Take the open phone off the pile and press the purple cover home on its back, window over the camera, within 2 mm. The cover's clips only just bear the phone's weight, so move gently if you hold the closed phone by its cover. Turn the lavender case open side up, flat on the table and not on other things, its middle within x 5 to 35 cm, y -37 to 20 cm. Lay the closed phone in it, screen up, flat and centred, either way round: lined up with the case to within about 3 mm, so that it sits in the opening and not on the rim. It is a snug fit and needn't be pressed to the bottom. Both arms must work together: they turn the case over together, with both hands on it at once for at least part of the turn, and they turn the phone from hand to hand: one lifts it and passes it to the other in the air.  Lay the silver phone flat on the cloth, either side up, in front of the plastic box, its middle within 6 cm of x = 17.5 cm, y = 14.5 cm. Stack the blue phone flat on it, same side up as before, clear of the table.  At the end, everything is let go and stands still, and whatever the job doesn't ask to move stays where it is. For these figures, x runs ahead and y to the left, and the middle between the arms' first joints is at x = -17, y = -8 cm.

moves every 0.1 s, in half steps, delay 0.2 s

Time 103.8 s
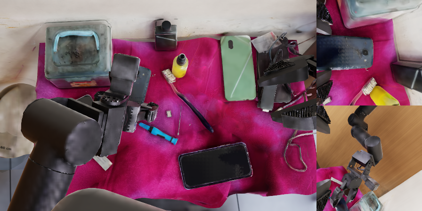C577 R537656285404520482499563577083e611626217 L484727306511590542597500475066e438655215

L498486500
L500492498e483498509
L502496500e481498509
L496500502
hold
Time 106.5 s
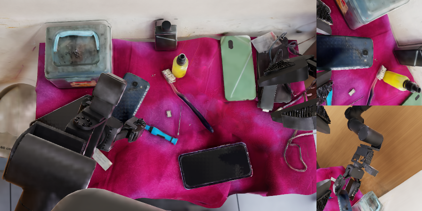C577 R537656285404520482499563577083e611626217 L478721298525586544586501449066e435653199

L477482458494512502490e503492466
L477482460494510502490e504492470
L479484459494508502490e504492472
L481484463494506502490e504492474
L484484467494506502490e505494480
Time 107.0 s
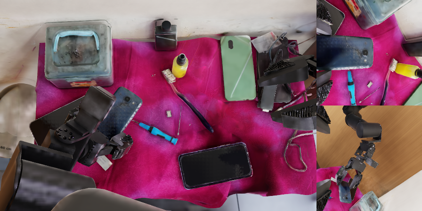C577 R537656285404520482499563577083e611626217 L473717288527588538581501441066e436651191

L488486471494504502490e505494484
L490490477e503496486
L495494484496502500490e501496492
L497498490e502498496
L500498496
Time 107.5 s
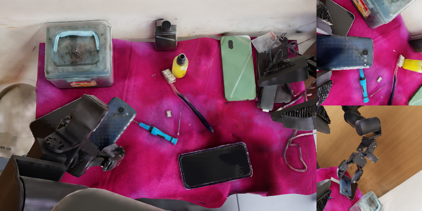C577 R537656285404520482499563577083e611626217 L470714283527590535579501438066e436650187

L502498496
hold
hold
hold
hold
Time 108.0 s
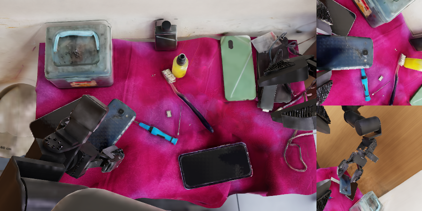C577 R537656285404520482499563577083e611626217 L470714283527590534578500438066e436650187

L496502502500502500490e500500498
L487506511502506500490e494500500
L472514524504512500490e486500505
L456520529504518500490e479502510
L438522533504522502490e475502514
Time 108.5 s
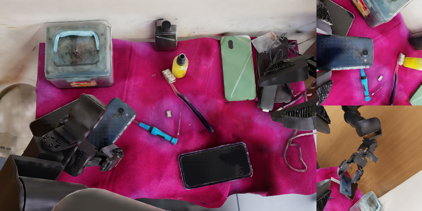C577 R537656285404520482499563577083e611626217 L469715285530589534575500434066e435650188

L426522531502524502490e473502516
L416522524500524504490e471502516
L411518517500524504490e469500516
L410514507498524502490e471500514
L412510498496522502490e473498512
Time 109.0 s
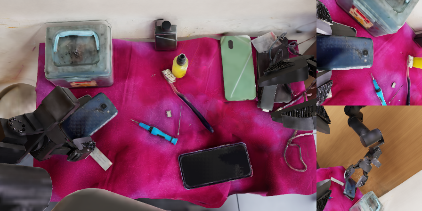C577 R537656285404520482499563577083e611626217 L453720290537589527558501419066e430650191

L419508494498518504490e477498510
L437504495498514502490e480498507
L459502493498508502490e488498505
L480500499e494500502
L492500501
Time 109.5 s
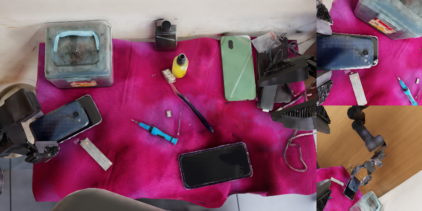C577 R537656285404520482499563577083e611626217 L438722289539590520545500411066e425650193

L496500500
L496500500
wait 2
L502506502
L508512505
L515520509e473496510
L519522509e465494511
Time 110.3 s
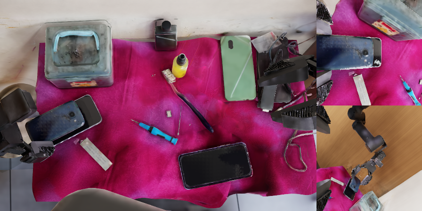C577 R537656285404520482499563577083e611626217 L437723289538590519545500411066e424650193

L516524503
L516524503
L512524505e481498513
L510516503500502498516e475494510
L502508500500502500516
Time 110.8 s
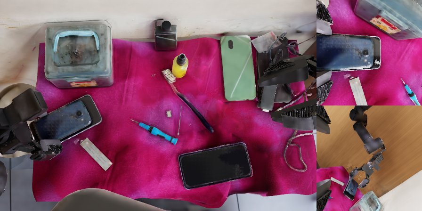C577 R537656285404520482499563577083e611626217 L440728291538590520545500411066e420650195

L500504498500500500514
L502502498500500500508
L502500498
hold
L498488496e476492500
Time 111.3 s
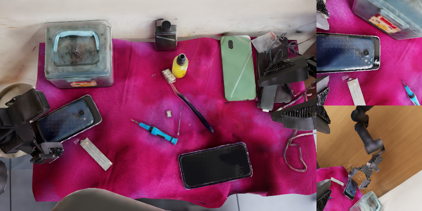C577 R537656285404520482499563577083e611626217 L441729291539590520545500411082e417649196

L492476495e470488496
L490478495
L494480494
L490476495
L486470497
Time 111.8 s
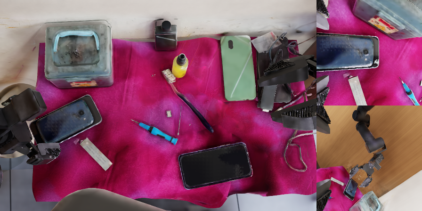C577 R537656285404520482499563577083e611626217 L440725290539590519544500410082e413647195

L486470497
L490482499
L490482499e482492499
L488476497e480490497
L492480499
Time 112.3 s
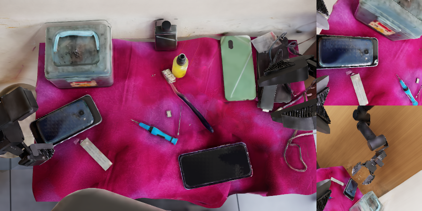C577 R537656285404520482499563577083e611626217 L438719289539590519545500411082e411646194

L496492498
L496498498
L496498500
hold
hold
